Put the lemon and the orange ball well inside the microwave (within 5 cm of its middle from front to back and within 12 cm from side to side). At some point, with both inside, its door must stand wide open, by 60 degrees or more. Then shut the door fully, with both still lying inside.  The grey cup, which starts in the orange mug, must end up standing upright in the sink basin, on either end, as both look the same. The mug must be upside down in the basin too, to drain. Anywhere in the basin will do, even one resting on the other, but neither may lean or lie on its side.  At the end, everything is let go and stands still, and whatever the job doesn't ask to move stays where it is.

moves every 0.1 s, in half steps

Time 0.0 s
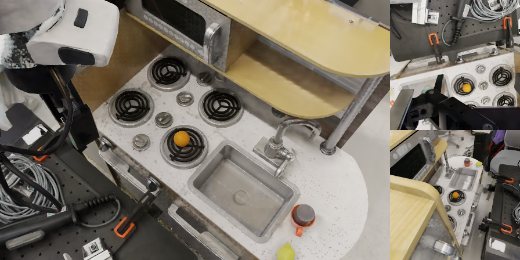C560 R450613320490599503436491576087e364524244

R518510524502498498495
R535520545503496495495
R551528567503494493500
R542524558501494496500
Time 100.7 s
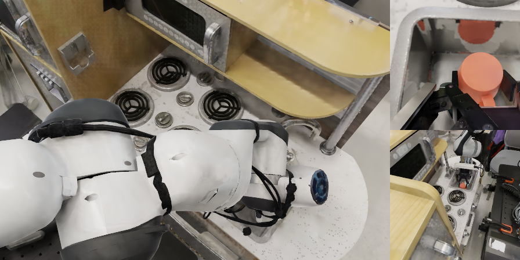C560 R513742350449578536557500582054e465607294

R498496500
R496498499
R496498499
R497498496
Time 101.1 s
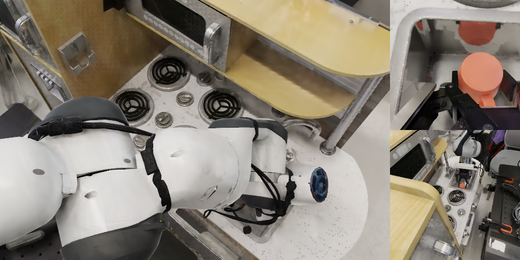C560 R512742351449579535557500582054e465607295

R497496496
R499496496
R498496498
R498496498
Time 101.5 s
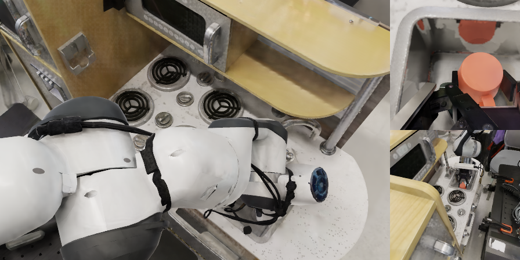C560 R513742351449579535557500582054e465607295

R498496500
R496496499
R496498499
R496498499
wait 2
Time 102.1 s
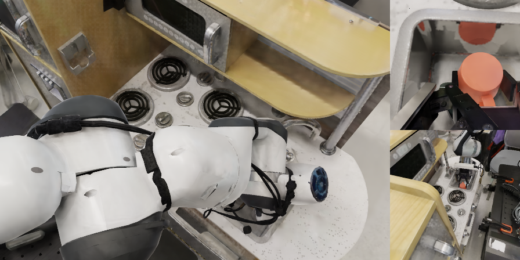C560 R512742350449579535556500583054e465606295

hold
hold
hold
hold
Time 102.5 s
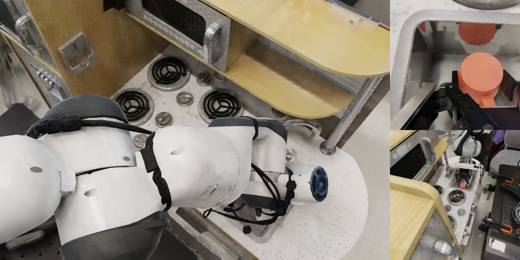C560 R512742350449579534556500583054e465606295

R502502500500500500514
R502502500500500500513
R502500500500500500513
R502500500500500500507
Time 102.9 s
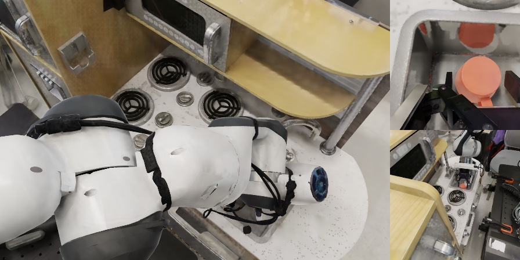C560 R512742350449579534556500583067e465606295

R502500500
R502500500
R502500500
R502500500
R502500500
hold
R500500502
R513460492
R526420484
R528382473494498491500
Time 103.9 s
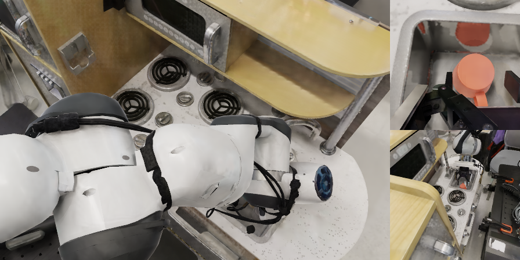C560 R515738350450579535557499582067e465602295

R519356465489494483500
R498354462482490475500
R480362463476488465500
R464374461471486460500
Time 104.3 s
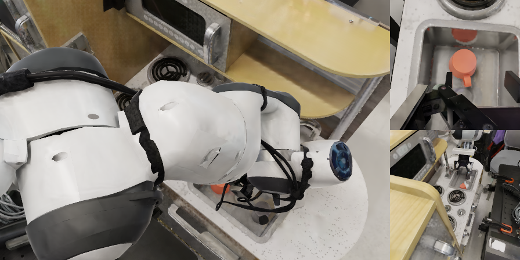C560 R521718347460587529555497584067e463581295

R454382463469484458500
R451384461469484458500
R455382460471484456500
R462414467479488469500
